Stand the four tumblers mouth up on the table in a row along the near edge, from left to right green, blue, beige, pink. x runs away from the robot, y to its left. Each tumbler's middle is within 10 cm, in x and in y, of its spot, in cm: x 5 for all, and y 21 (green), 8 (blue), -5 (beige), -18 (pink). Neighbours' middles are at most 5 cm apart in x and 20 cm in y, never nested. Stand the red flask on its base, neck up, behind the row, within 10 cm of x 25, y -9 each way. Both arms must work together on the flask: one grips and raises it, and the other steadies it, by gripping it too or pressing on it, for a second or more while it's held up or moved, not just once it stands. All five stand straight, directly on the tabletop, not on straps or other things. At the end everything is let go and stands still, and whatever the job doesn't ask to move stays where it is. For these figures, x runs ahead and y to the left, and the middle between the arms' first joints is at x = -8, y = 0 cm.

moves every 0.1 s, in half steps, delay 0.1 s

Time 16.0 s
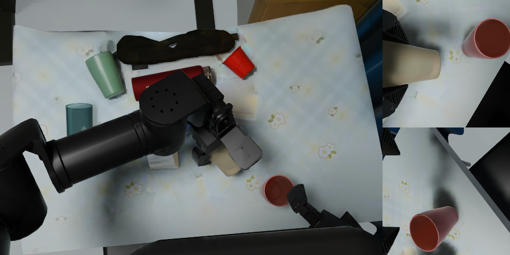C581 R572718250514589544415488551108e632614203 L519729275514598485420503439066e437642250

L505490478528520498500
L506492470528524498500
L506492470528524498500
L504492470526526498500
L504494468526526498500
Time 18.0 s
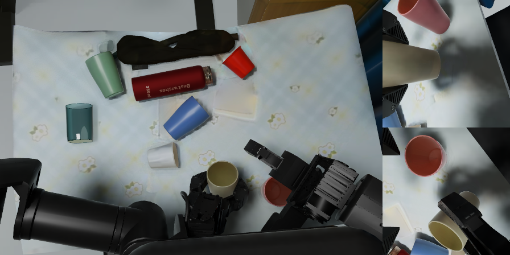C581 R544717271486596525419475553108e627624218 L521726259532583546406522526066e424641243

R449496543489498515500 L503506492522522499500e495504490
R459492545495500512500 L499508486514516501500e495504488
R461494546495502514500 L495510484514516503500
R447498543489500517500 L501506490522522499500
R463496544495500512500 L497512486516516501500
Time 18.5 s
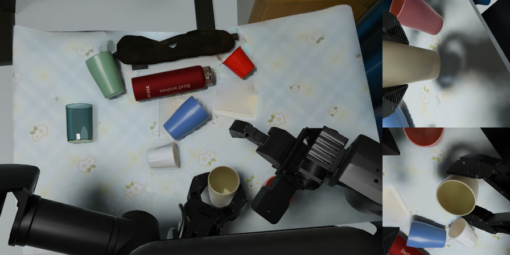C581 R534717278475596516421471555108e623629224 L522727257540575553412516544066e423642242

R461496544493502514500 L495512490516514501500
R449502541487500519500 L503508492524520498500
R444504554488502523500 L501514486526524498500
R448508553488504523500 L499516486526524498500
R453514543487504521500 L499520488528522494500
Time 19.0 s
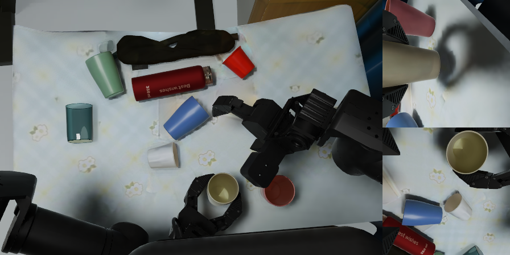C581 R522717287460592506427464558108e615635232 L522728255551562559421507561066e423642240

R455516539485502521500 L501526488527522492500
R460520535485502521500 L497532488514512497500
R466520532487504519500 L496530496
R477514519491502511500 L504516496
R483514513496502506500 L504506500
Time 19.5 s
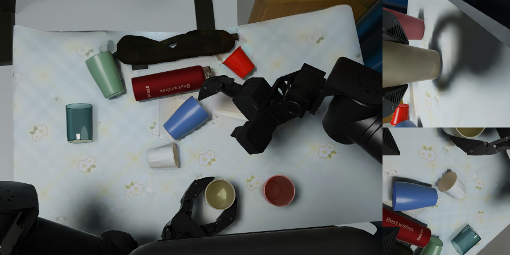C581 R513722295445584496435461565108e606639240 L522734253560552561429500570066e424645236

R481516511 L504504500
R481516509 L502504500
R484512507500500504500 L502506498
R486510507 L500506498
R490510505 L500508498
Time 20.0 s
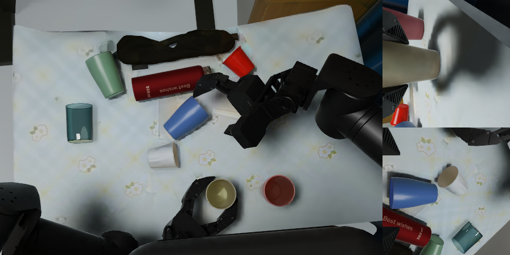C581 R510726297443582495437460566108e601641243 L522735254561551561429500570066e425645236

R486508505500500502500 L498508498
R486510507 L498508498
R490506505 L498508498
R494500504 L498506498
R496498502 L500504498
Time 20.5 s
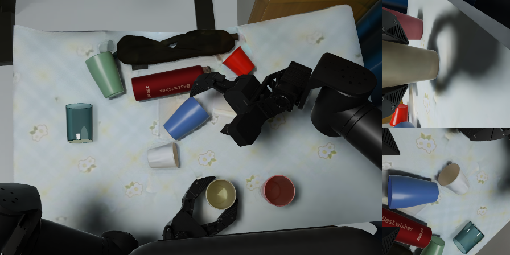C581 R508728298442582495437460567108e599641244 L522735254561551561429500570066e425646235

R496498502 L500504498
R496498502 L500504498
R496498502 L500504498
L498504498
L498504498
L498504498
L498504498
R486526501 L498502498500500502540
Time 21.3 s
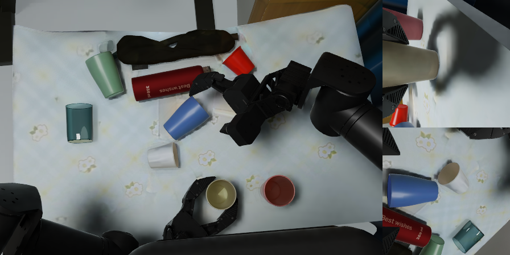C581 R508728298442581495437460566108e598642245 L522735254561551561429500570066e425646235

R474552504498500502500 L498502500500500502540
R470560504 L502494500500500500535
R475556510 L502490500500500498519
R481540509 L483476491500500500506
R488528507 L463462480
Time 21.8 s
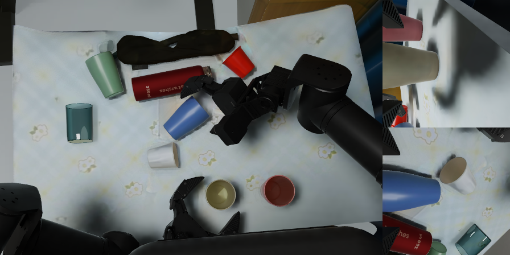C581 R502740299441581494438459567108e588643249 L522734253560552561429500570108e424645236

R496514506500502498460 L449458481
R500506502500502498460 L443456488
R500500500500500500460 L436458496
R502502498500500500475 L464474498
R502502500500500500490 L462476505
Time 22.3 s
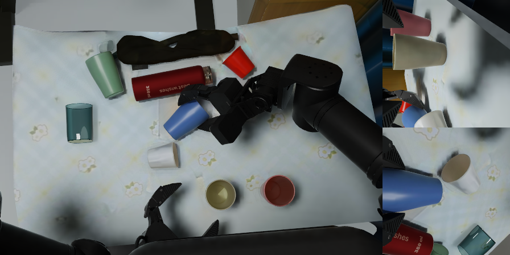C581 R501742300442581495438460567070e585643251 L509725249560552561429500570108e411637236

L447470511
L431468514
L461478509
R500500500500500500506 L461480515e461468485
L449474519498498500500e451456479
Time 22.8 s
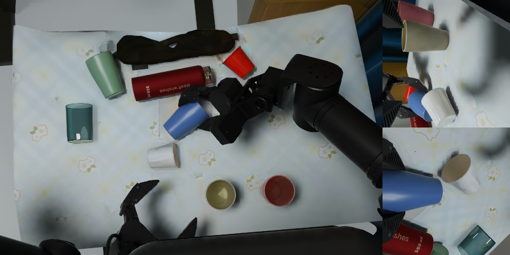C581 R501742300442581495438460567067e585643251 L497720251560552560429500571108e401629235

L428472527498494502500
L461478517
R500492500 L459482519498496502500
R500482500 L450478523496494504500
R500478500 L432474534493490508500
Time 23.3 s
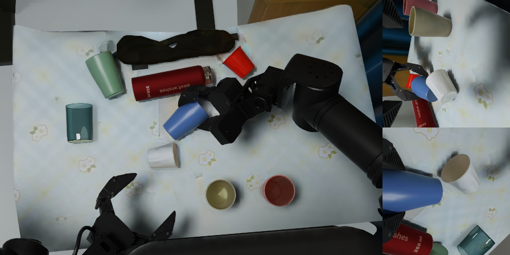C581 R500742300442581494437460567067e585643251 L485715255558555561427501568108e391619231

R502486500 L463480520496494504500
R502478500502494496500 L462480524498492502500
R504466500507486492500 L450480527494490504500
R500454504509482493500 L434476536494490506500
R502470504506490494500 L464478526498494502500
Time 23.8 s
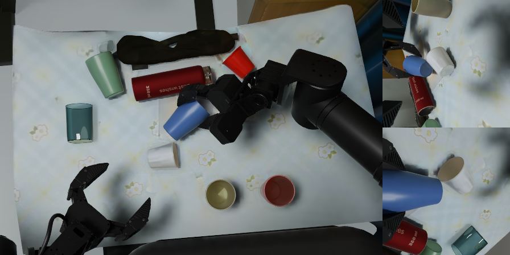C581 R501735299445583492432461562067e588643250 L471711261551561561422502563108e384608225

R500470506508488495500 L462480526496492504500
R502468498509484493500 L454476527492490503500
R500462502509482493500 L448472535494488504500
R500470504508486495500e513488517 L464476530496492504500
R500484504504494496500 L472476524496492504500
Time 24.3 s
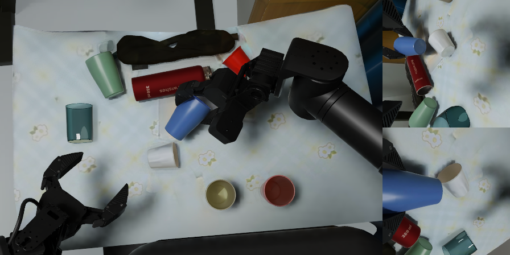C581 R501728299451587491422462550067e591641252 L460706267544566561417503556108e379598216

R502494502 L479474521494490502500
L483474519496492502500
L489478517498494502500
L491482513498494502500
L491484511498496502500
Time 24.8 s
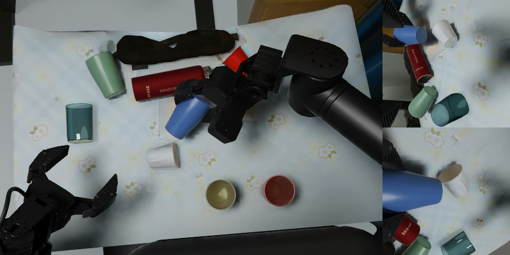C581 R501726300453588492421462548067e592640253 L455702270538571560414504550108e378593209

L489486511498496502500
L491486511498496502500
L491484511498496500500
L495488510
L498494506
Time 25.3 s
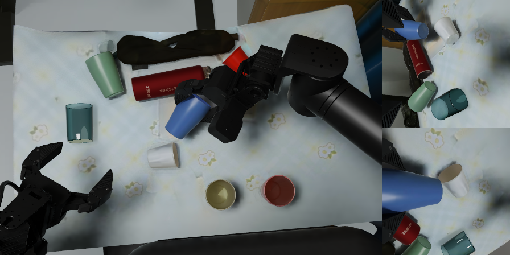C581 R501726300453588492421462548067e592640253 L452700271535573559412505547108e377591207

L502496504
L502496504
L500496504
L500496502
hold
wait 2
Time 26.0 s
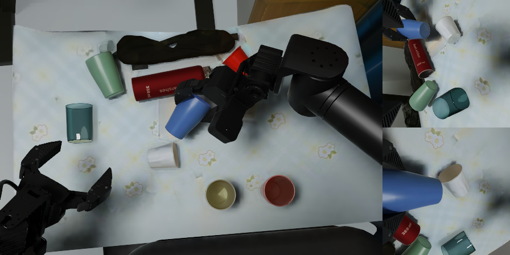C581 R501726300453588492421462548067e593640252 L452699272535573559412505547108e377591206

hold
R495478490508494501500
R491454479516490501500
R486442463524482502500
R485444455530478500500
R479452447530474500500
R478460440528472500500
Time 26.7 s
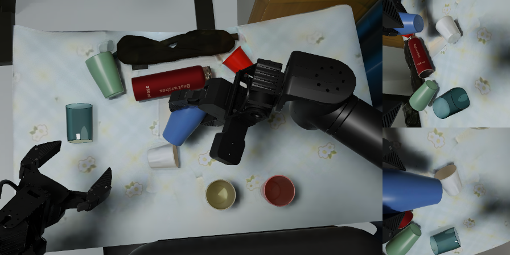C581 R498715294453588503416455529067e600639248 L452699272535573559412504547108e377591206

R478472440526472500500
R478480438526470500500
R476488438526470500500
R476494438524470500500
R478500438522468499500
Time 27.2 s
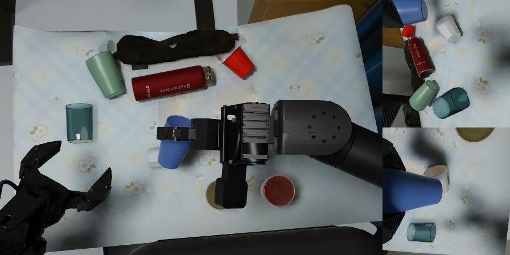C581 R493709281452587513412452496067e604639244 L452699272535573559412504547108e377591206

R478504438524468498500
R480510443524468498500
R478514442522468497500
R479518447524468498500
R475516448524468500500
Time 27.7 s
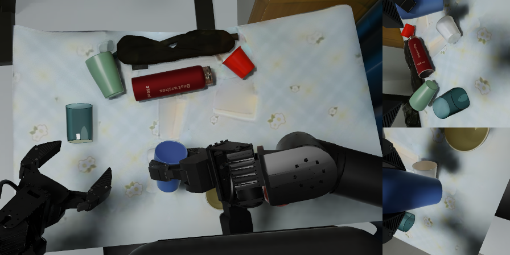C581 R489711268450585519417460462067e603639243 L452699272535573559412504547108e377591206

R477522450524468498500
R479524455524468498500
R481526457524470498500
R485528461526470498500
R484530463526470500500
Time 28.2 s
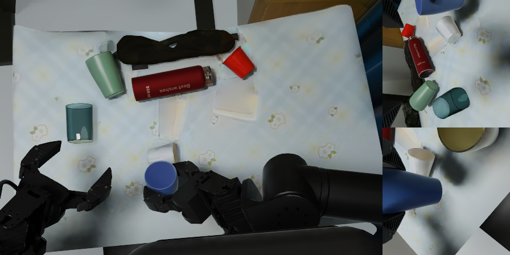C581 R484717258446581524431474433067e601641242 L452699272535573559412504547108e377591206

R488530465526470500500
R490530471526472502500
R490528475526472504500
R491536477528474504500
R491538479526478504500
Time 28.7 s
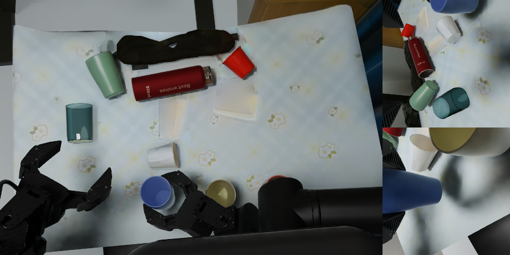C581 R481724252438573529451492413067e600641243 L452699272535573559412504547108e377591206

R495530482514486501500
R499524490504494500500
R498520498
R500516498
R505510492
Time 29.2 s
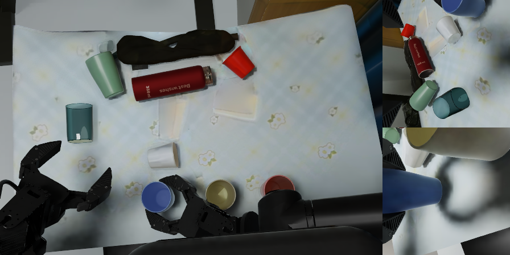C581 R481730250435569531458500409067e598642242 L452699272535573559412504547108e377591206

R507508490
R511510489
R515512491
R517514489
R519516487
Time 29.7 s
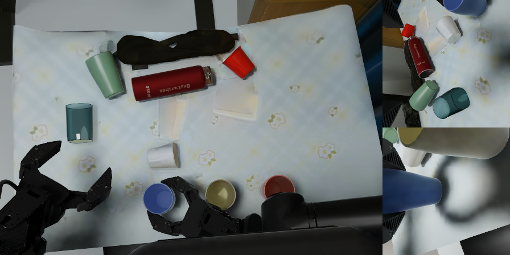C581 R482731249434568531458500409067e599642241 L452699272535573559412504547108e377591206

R515516489
R513514491
R511514491
R511514491
R511514491
R511514491
R511514491
R511514491
R511512491498498496523 L499514522494494502500
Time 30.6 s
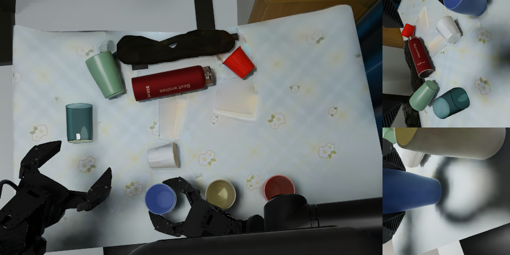C581 R482731249433568531457500410067e600642241 L452699272535573559412504547108e377591207

R511512491498498496523 L497526544490488503500
R506504494500500498519 L496528566488486505500
R502496496500500500508 L492530568486484505500
R500494498 L494524568488486503500
R504478498 L492526566488486503500
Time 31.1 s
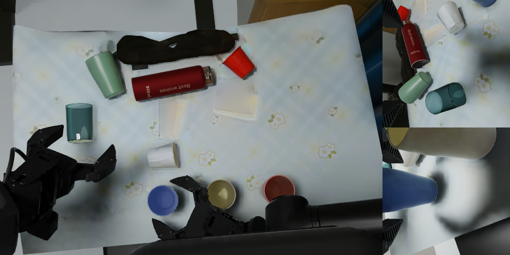C581 R484732248435569530458500409089e601642241 L451705283527580553407508535108e380595223

R508460497 L489530569486484503500
R508456499 L492526568488484503500
R520450495498502500500 L492524566488484501500
R535442492496506500500 L492528564484482501500
R537444492496506500500 L492524562486484501500
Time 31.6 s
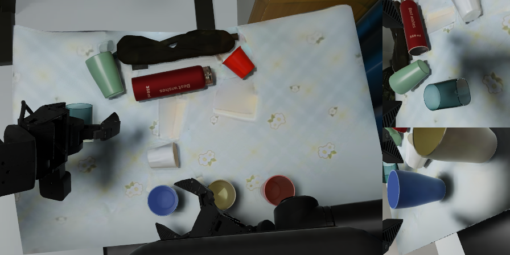C581 R488723246435570530457499410090e606638241 L449713298518588545402511519108e386598240

R537456492488514499500 L492526566486482499500e533520548
R541468491482524499500 L490532565480478499500e541524551
R526480494488518499500 L495520548488484499500
R527486490486518501518 L497520544488484497500
R531486492482522503518 L496530536480478495500
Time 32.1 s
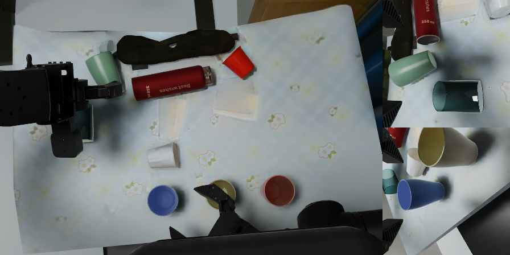C581 R497715244440574531445490417091e615633238 L448719311513593534401514502108e394601252

R526492494486516501515 L496518536488484497500
R524494496488516503507 L494518528488484497500
R524492496486522505500 L497524520484482495500
R525496492486518503500 L498516524488486497500
R518496493486516505500 L497516516488484497500
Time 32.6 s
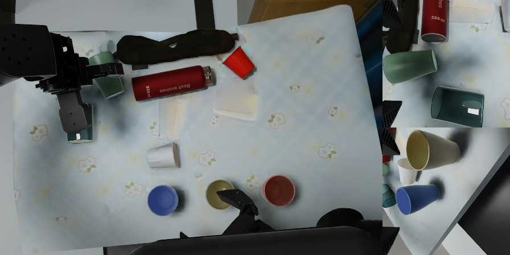C581 R504714242444577531432478430108e620630234 L447724318513596524403517485108e402604260

R516496497488518507500 L501518512486482493500
R516498495488518505500 L499518512488484493500
R510500495492510503500 L495512508494490498500
R506498500494510504500 L500512502492490497500
R504498500492514505500 L504514500490488495500
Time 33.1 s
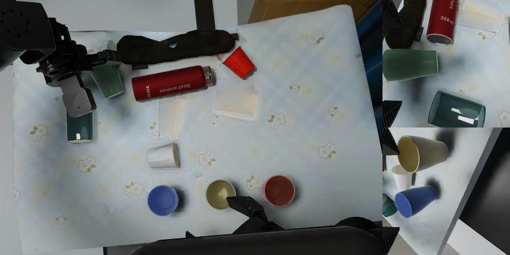C581 R507713241444577530425468442108e624627231 L447727321515597516406519471108e407607263

R506498498489514507500 L502516504490486495500
R506498498492512505500 L502516502490488495500
R506500500496508502500 L502510502494494498500
hold
hold
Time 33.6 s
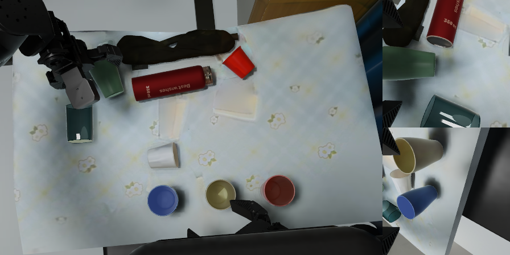C581 R508713240444577531421462452108e625626229 L447730321517598511410520462108e412610266

hold
hold
hold
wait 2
L506528502500504500500
L512556505500508500500
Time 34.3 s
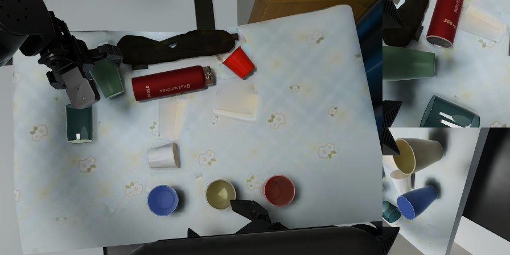C581 R509713241444577531421462452108e625626229 L448730322518598511410521462108e414611266

L510568499
L502564500
L498548502
L496536500
L492518499500498502460
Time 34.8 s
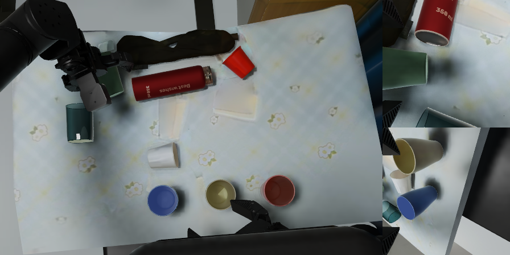C581 R509713241444577531421462452108e625626229 L452744323519598510409521465108e429619269

L492508497500500502460
L494502502500500500460
L494500500500500500468
L496500500500500502485e494500498
L496500500500500502494
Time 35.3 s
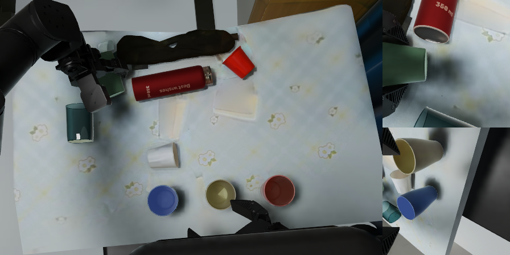C581 R509713241444577531421462452108e625626229 L451745322518598510409521465064e432621269

hold
hold
hold
L501490492500500500506
L501482486
L503458484
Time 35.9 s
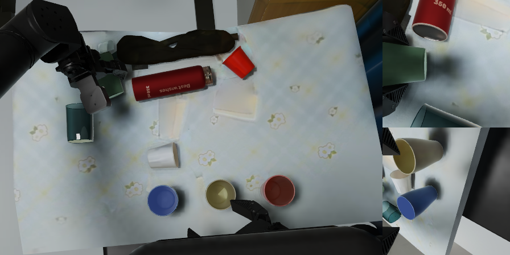C581 R509713241444577531421462452108e625626229 L450745321517598510409520464064e427620268

L509438485
L509426489
L512424493
L510452499
L506480504
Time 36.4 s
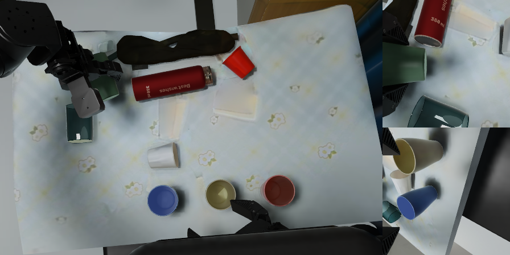C581 R509713241444577531421462452108e625626229 L451731317518598510409520464064e411611264

L504496504
L500498504
L500498504
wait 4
R494502526494506502500 L501496486508504505500
R489506549490512501500 L500492472513508509500
R483504575488518501500 L507490452517510509500
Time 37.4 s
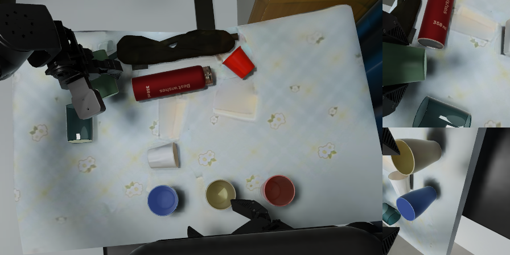C581 R508713243445578530420460456108e624626230 L450729317515598514408519467064e407610262

R483502577484522503500 L512492447521512509500
R486498561490518503500 L513496451514510507500
R488498561490518503500 L512500447514508507500
R486498567484522503500 L505498448519510509500
R486494567490520501500 L508504438514508507500
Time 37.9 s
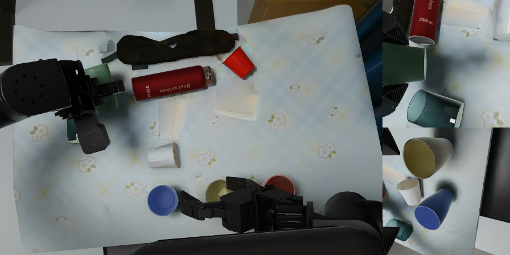C581 R506714258449581528414454477108e621629234 L451726308508595531404515478064e397609252

R484492567490520503500 L510504439514508507500
R484496567486522503500 L506502438519510509500
R488494565492520503500 L506506438514508507500
R486494563490520503500 L508508434514506505500
R486498567486524503500 L504504438522508507500e489528451
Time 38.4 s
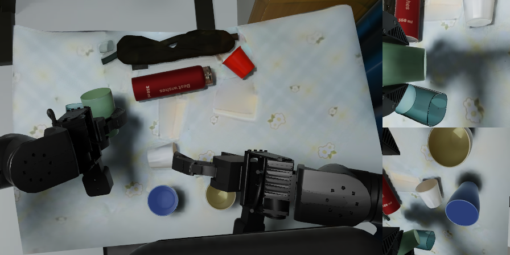C581 R503714273452584527413451499108e616632238 L452726296503588546401511487064e393612243

R486494563492520503500 L504512432512508505500e493524459
R486496559490522503500 L504514434514506505500
R486498565486526503500 L504506438526508508500
R484494555492518503500 L504516434512506505500
R486498553492520503500 L504518434512506503500
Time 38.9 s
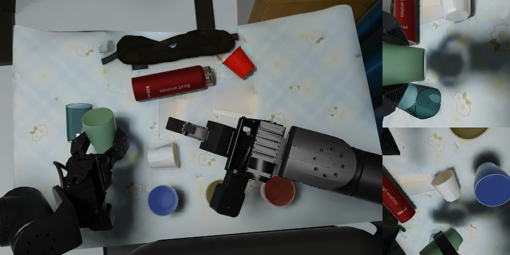C581 R500713287456586527416450522108e609636241 L453727283502578562400506495064e392618234

R486504559486528503500 L506508446528508506500
R481504571484532505500 L503524418526510508500
R481504569484532505500 L503526422526510506500
R484508563484532503500 L500524432528510504500
R484510557484532505500 L500524432528510504500
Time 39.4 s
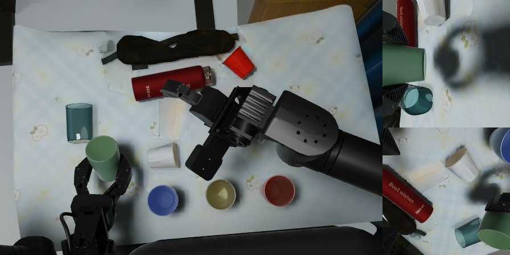C581 R498715301460588525426453549108e600641244 L454728271505559580400502504063e397629226

R485512547484530505500e448522501 L499536430518506503500
R487512539484528503500e450518501 L501546430510502503500e540546444
R486510525488522503500 L502538444506502502500e533534452
R488514525486522503500 L496532464
R488518529482528505500 L495528484
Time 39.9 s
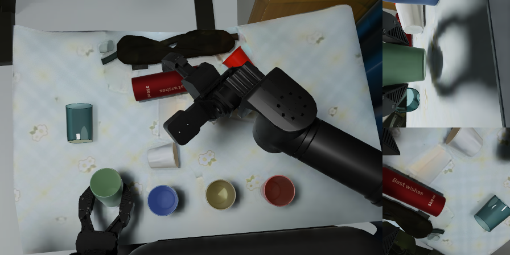C581 R495719311464591522442460571108e589645245 L455736256507548587400500508063e406640215

R488520531482530505500 L499522484
R488520525482530505500 L499518478
R491512515488518503500 L499512480
R491510511490516503500 L499508482
R493514512488520503500 L501508482
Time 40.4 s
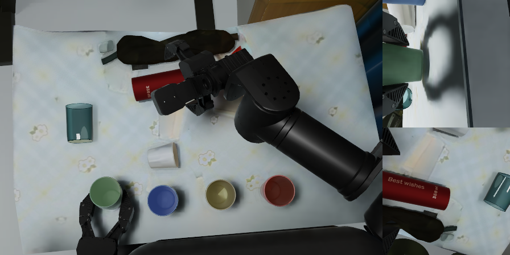C581 R494724316465592516461470587108e580646246 L454739253507548587400500508062e410643212

R491512509488518505500 L499508480
R491510507488514505500e487494519 L499508484
R495512508490514503500e491492521 L501508486
R497510510492512501500 L501508486
R496512506490512503500 L501506486
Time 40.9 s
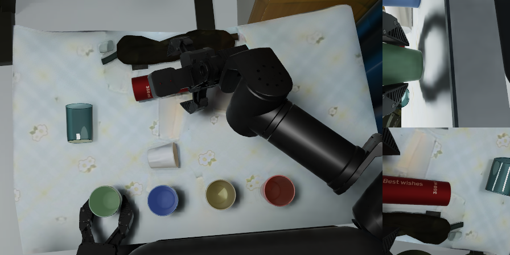C581 R493727317464593511475479595108e575646248 L454741250507548587400500508062e411644210

R492506505494510504500 L501504488498500500506
R496502506 L503504492
R496500504e501496510 L502504494
R496500502e503494510 L502502494
R500498504 L502502494
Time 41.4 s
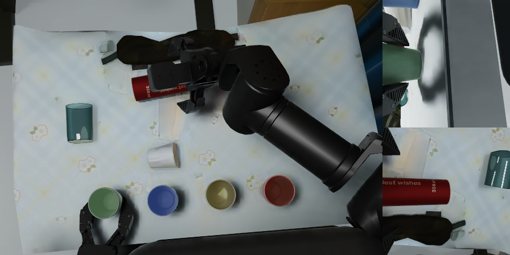C581 R492729317463592510481482597108e574646249 L454741249507548587400500508061e412644209

L502502494
L500502496
L500502496
hold
hold
hold
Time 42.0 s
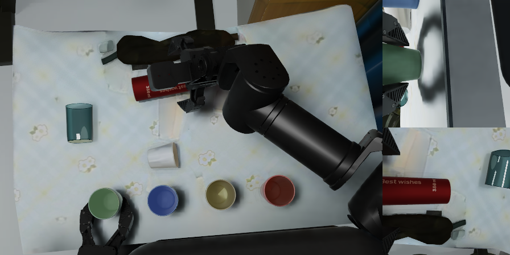C581 R492729318463592510481482596108e573646250 L454742248507548587400500508061e412644209

hold
R496528506 L500500498500500500540
R493556510 L500498500500500500540
R492568505 L500494502502500500540
R490562505 L500492504502500500523
R490546503 L496484498500500500510
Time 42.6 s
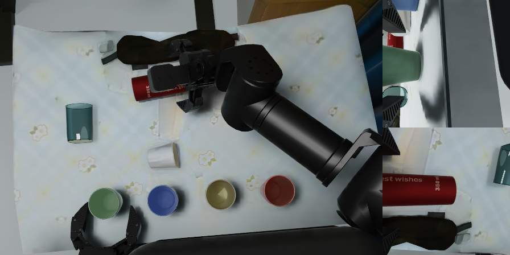C581 R491739320463592511481481596108e569645252 L455741247507549587400500508102e412644209

R492532501e480486525 L496476494
R494514502498500500460e494488524 L495466486
R502504502500498498460 L497458482
R504502502500500498460 L495456482
R502502498500500500460 L495456484
